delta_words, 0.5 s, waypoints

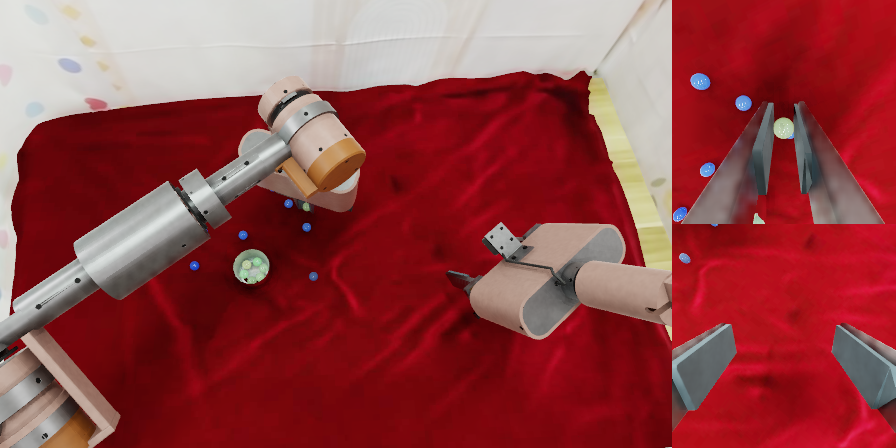R 195 582 184, -31 87 39, 77 -1 64, 67. L -28 647 297, 3 99 11, 94 0 -33, 12. Camera 695, 2 93 38, 100 -2 0

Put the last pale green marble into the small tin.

R right 0 tipaway 0 open 1 L left 80 up 16 near 88 tipnear 16 cw 1 tipleft 7 close 6
